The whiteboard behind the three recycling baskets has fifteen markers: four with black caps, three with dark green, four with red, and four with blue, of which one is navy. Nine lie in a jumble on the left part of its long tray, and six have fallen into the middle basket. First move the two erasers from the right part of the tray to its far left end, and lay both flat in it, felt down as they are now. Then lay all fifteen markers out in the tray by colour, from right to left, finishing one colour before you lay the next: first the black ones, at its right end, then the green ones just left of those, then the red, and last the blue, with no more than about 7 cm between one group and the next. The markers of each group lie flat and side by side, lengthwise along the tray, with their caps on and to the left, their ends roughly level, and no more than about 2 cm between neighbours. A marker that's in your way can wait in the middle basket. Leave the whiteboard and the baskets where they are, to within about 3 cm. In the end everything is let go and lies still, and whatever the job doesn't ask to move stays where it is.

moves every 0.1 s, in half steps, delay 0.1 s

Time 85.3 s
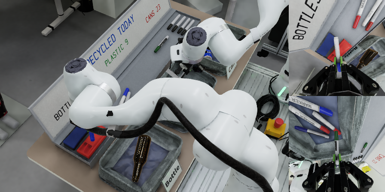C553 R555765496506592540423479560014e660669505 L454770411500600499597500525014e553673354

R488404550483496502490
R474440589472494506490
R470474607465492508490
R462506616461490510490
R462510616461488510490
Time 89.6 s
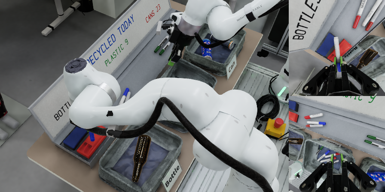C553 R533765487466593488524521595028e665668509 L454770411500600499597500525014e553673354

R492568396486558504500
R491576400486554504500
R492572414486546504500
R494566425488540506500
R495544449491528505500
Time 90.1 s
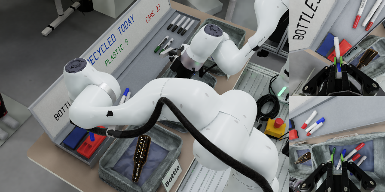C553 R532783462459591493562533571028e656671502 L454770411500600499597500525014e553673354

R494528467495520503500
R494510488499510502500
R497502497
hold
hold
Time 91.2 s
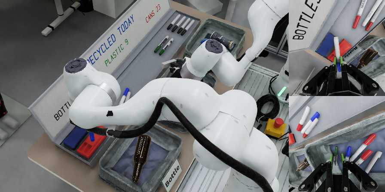C553 R529792458457590495568535565033e649675499 L454770411500600499597500525014e553673354

R480532496
R484526497
R491514498
R494506498
R494504498499500502482
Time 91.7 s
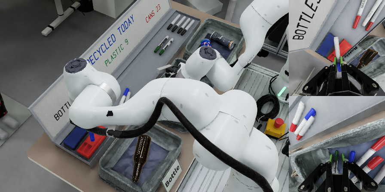C553 R526797457457590495568535565034e643678496 L454770411500600499597500525014e553673354

R493508499499500502482
R496508499500500500467
R496504499500500500477
R500504500498500499484
R500506500498500499485
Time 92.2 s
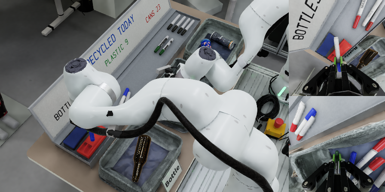C553 R526798457457590495568536564015e643678497 L454770411500600499597500525014e553673354

R507494508500500500485
R515482517500500500485
R526460531501498498490
R533442539501494498490
R529416550508476496490
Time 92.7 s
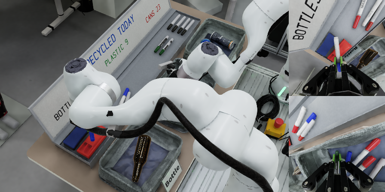C553 R530789464458590495564534569015e652674501 L454770411500600499597500525014e553673354

R526398557514460496490
R520384565515450494490
R518386566515446494490
R510408577513438493490
R502426589515434494490
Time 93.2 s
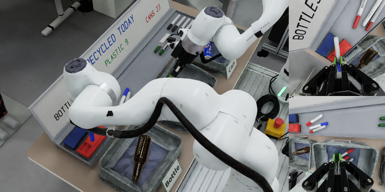C553 R534762482465593490525519595015e665668508 L454770411500600499597500525014e553673354

R491456601514430496490
R485470604515430497490
R477496605513430497490
R468512606510432498490
R460534607507432501490
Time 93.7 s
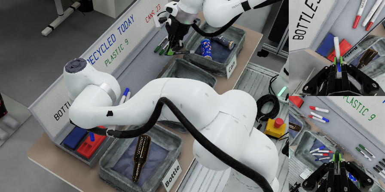C553 R531759507475596484468507594015e662669512 L454770411500600499597500525014e553673354

R456542608507434501490
R451558602506440502490
R448568597503446503490
R450568583500452503490
R455560577500458503490
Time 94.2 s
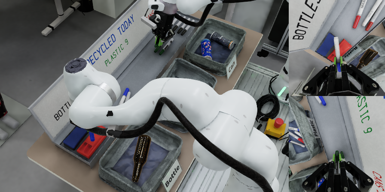C553 R520775535484596479424501565015e644677518 L454770411500600499597500525014e553673354

R466536552500470503490
R478524534499480502490
R490508510499490502490
R494500501
R498496496
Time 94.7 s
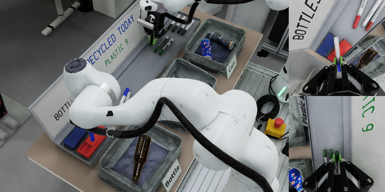C553 R515782543486596477415500552015e634684522 L454770411500600499597500525014e553673354

R498496499
hold
hold
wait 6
R500516500
R499534502
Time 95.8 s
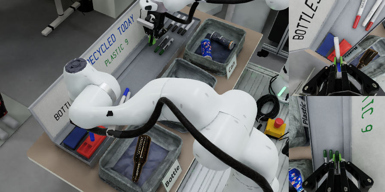C553 R515782543486596476415500552015e634685522 L454770411500600499597500525014e553673354

R497540500
R496530502
R498510499
hold
R500500500500500500514
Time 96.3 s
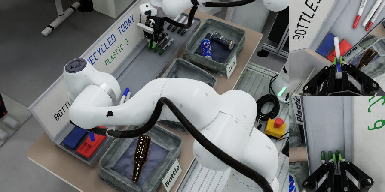C553 R515788543486596476415500552015e632686523 L454770411500600499597500525014e553673354

hold
R500486500
R500474500500500500496
R498458493500498500489
R494452488500498500491
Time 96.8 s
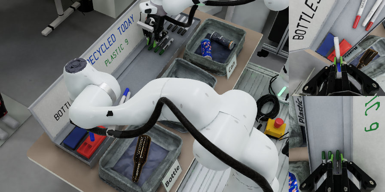C553 R514783542485596476414499551018e633686522 L454770411500600499597500525014e553673354

R472468452503492503500
R455486419503486505500
R439502394504482508500
R434502400504482511500
R434496403504482511506
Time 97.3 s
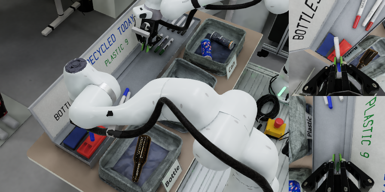C553 R503779522482595476409493540017e630688517 L454770411500600499597500525014e553673354

R434496397504482511506
R433500395507482511511
R434502397507482511506
R434498397505482509508
R433498399505482509500
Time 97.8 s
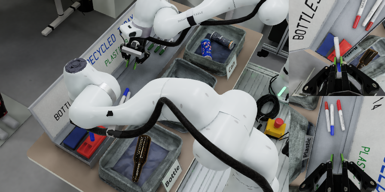C553 R485778491475594476404480521031e620699509 L454770411500600499597500525014e553673354

R441498411505484509500
R447500419507486508500
R464498445505490504500
R475498464503494503500
R487498487
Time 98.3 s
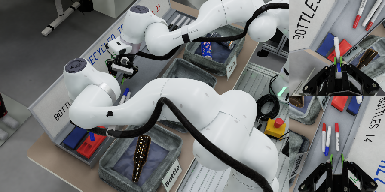C553 R475777475473593476404474511032e613710504 L454770411500600499597500525014e553673354

R497500497
hold
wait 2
R495518496
R491532492
R486544489
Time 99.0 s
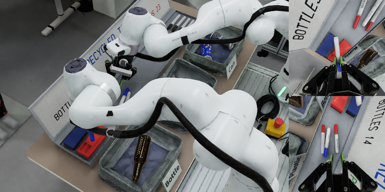C553 R474780474473593476404475510032e612714503 L454770411500600499597500525014e553673354

R483542489
R488530490
R489522491
R494512495
R496506499
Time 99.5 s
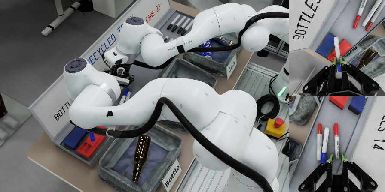C553 R471788472473593476404474510032e609721502 L454770411500600499597500525014e553673354

R498504499500500500486
R497506497500500500486
R497506497500500500469
R498504499500500500480
R500498500500500500482
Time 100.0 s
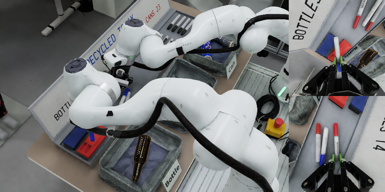C553 R471789472472593476404474510015e608723502 L454770411500600499597500525014e553673354

R501500498500500500485
R501484498501500498485
R500468500501500498485
R515456523498506496490
R528462545497510495490
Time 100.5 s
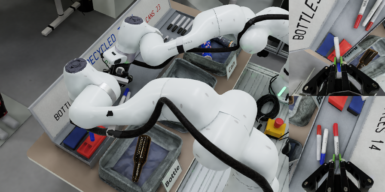C553 R472783475474593476404476513015e611717504 L454770411500600499597500525014e553673354

R553482584496518489490
R567494601493522487490
R574508612493526487490
R571506609493526487490
R572504605496524486490
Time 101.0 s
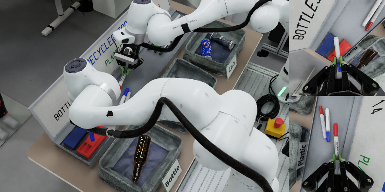C553 R487782499479595476406488533015e619701512 L454770411500600499597500525014e553673354

R571502606496524486490
R564504598496524486490
R559502586494520488490
R540502556496514492490
R528500538498510496490
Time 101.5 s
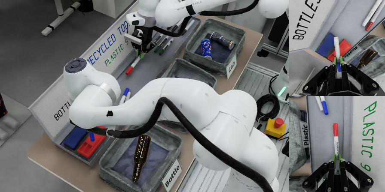C553 R502783523486596476414499550015e626691519 L454770411500600499597500525014e553673354

R513498513
R505500504
hold
hold
R500518500
R498534499
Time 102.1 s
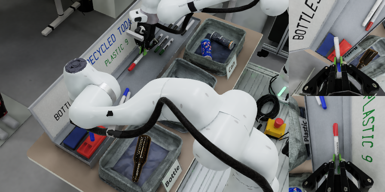C553 R504783525486596476415500552015e628690520 L454770411500600499597500525014e553673354

R498540499
R498530499
R500510500
hold
R497498500500500500514
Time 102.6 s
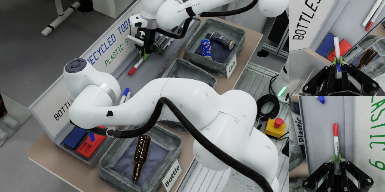C553 R504789525486596477415500552015e627691520 L454770411500600499597500525014e553673354

hold
R500486500
R500474500500500500496
R507452495500506497489
R514440489501512496491
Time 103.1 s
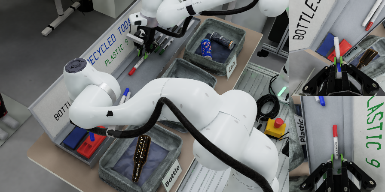C553 R504784524486596476416501553018e629689519 L454770411500600499597500525014e553673354

R540440463504534488500
R562444439508556481500
R573450425511564480500
R569450430511566483500
R566464440510566485500
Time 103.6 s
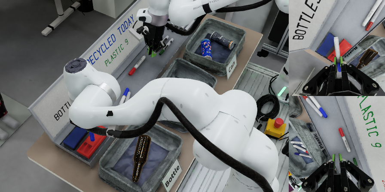C553 R517769509491599487450507586017e639680512 L454770411500600499597500525014e553673354

R561472441511566486500
R552480442512566489506
R550484445513566490506
R546492450513568493505
R543496450515568494500
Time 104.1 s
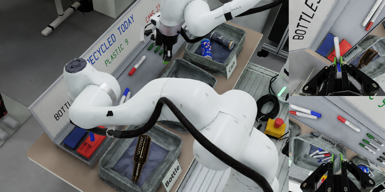C553 R531764494497600500511500599023e648674506 L454770411500600499597500525014e553673354

R537506451515568497500
R533512452517568498500
R528524456518566499500
R524532458517566501500
R516544461519566505500
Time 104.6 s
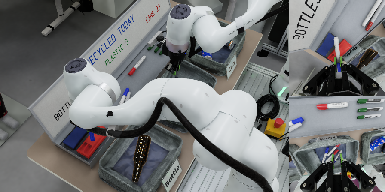C553 R539769481503599514567487573023e649674501 L454770411500600499597500525014e553673354

R513548464521566506500
R511558465522566508500
R506564467521564509500
R502556476517550508500
R499540482512538507500
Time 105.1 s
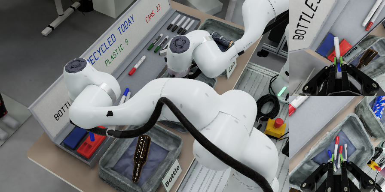C553 R543785471510595528597485518023e643679494 L454770411500600499597500525014e553673354

R498514493506520505500
hold
R500496503
R500496503
hold
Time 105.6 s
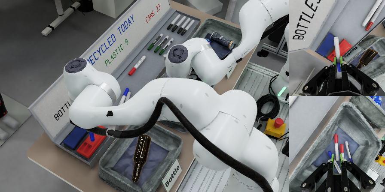C553 R542786471510595529598486513023e641681491 L454770411500600499597500525014e553673354

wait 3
R501516506
R502534510
R501552514
R501554514
R500540513
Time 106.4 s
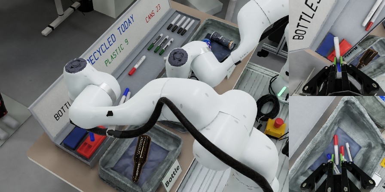C553 R543794474510595530598485513023e640682491 L454770411500600499597500525014e553673354

R501528508
R499516504
R499510502
R497506500500498500476
R499504502500498500476
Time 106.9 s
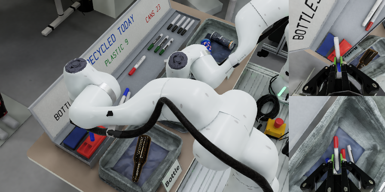C553 R544798475510595530598485513021e639682491 L454770411500600499597500525014e553673354

R500504500500500500478
R498504499499500502485
R498488499499500502486
R500472500500500500486
R502438501
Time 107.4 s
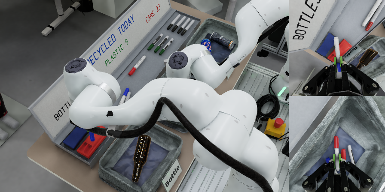C553 R543796475509595530598486513014e641681492 L454770411500600499597500525014e553673354

R502416501
R501388498
R503376500
R502376501495486496490
R502390504491472492490
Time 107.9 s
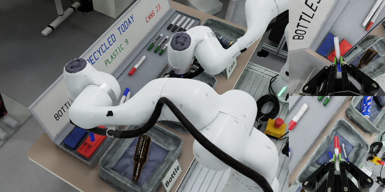C553 R543765475509595529597485521014e648676496 L454770411500600499597500525014e553673354

R504430508485454490490
R504458511480440489490
R503486513479436491490
R499498514479436494490
R492502517483434496490
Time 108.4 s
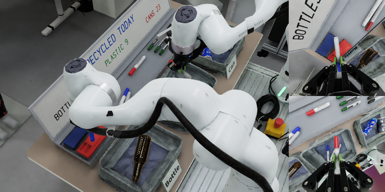C553 R543757478504599517569485571014e653672501 L454770411500600499597500525014e553673354

R485502521481434498490
R475500528483434499490
R469500532483434499490
R459502534485432503490
R451502538483432505490
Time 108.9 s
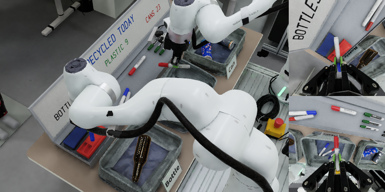C553 R536757485498600504519496598014e653672504 L454770411500600499597500525014e553673354

R444510544487434507490
R442516543487434507490
R438530542488434511490
R435538545488434511490
R433554551490434512490
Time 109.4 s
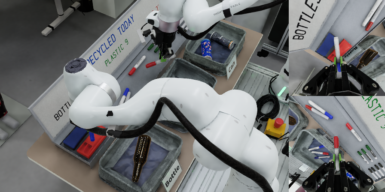C553 R522763498492599491458505591014e644677508 L454770411500600499597500525014e553673354

R430566549490434515490
R431568547491438518490
R436564544492444517490
R452544531493460512490
R464530519495472509490
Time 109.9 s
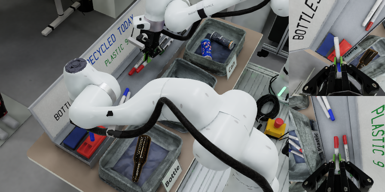C553 R506780511487597478418502557014e632685513 L454770411500600499597500525014e553673354

R485508503498486506490
R494498498
R500496497
hold
hold
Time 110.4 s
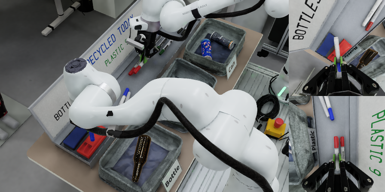C553 R504781511486596477415500552014e629688515 L454770411500600499597500525014e553673354

R501514498
R500530500
R500536500
R497530500
R498512499
R498504499
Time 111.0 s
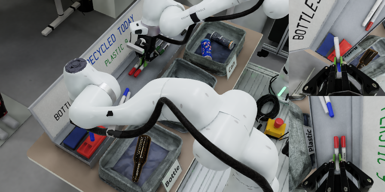C553 R504788511486596477415500552014e628689515 L454770411500600499597500525014e553673354

R497500500500500500514
hold
R497486500
R498474499500500500496
R504456495500498497489
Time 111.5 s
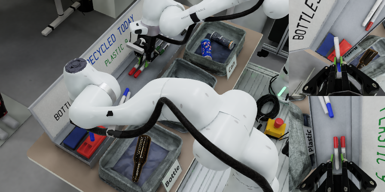C553 R504786511485596477415500552026e629688515 L454770411500600499597500525014e553673354

R509448495501496498491
R530436473504488498500
R551430453507480495500
R574428431509472492506
R578434429509468492506
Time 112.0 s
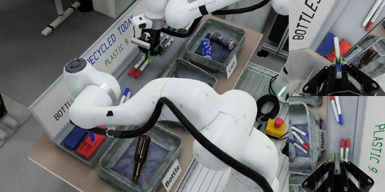C553 R515767500493598479407501537020e637681512 L454770411500600499597500525014e553673354

R586460423508464491511
R588478420509462489507
R588512420509464489511
R584534421508466491506
R577566431503468493505
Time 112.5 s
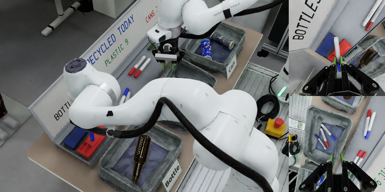C553 R535766480507599485401508507035e646675507 L454770411500600499597500525014e553673354

R568580439502472494500
R556582450502478494500
R546572455502482494500
R528548469500488497500
R518534481501492498500
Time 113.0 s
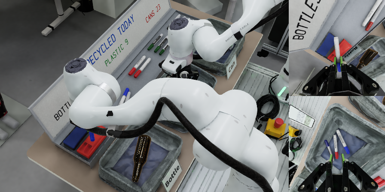C553 R549784466516598488402514488035e648675504 L454770411500600499597500525014e553673354

R507514495
R501504498
hold
hold
hold
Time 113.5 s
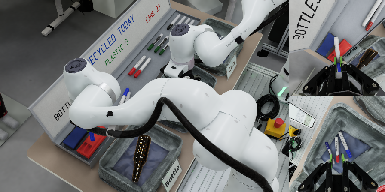C553 R550786466516598489402514486035e646675504 L454770411500600499597500525014e553673354

hold
R503518497
R505536497
R507552495
R507550495
R507536495
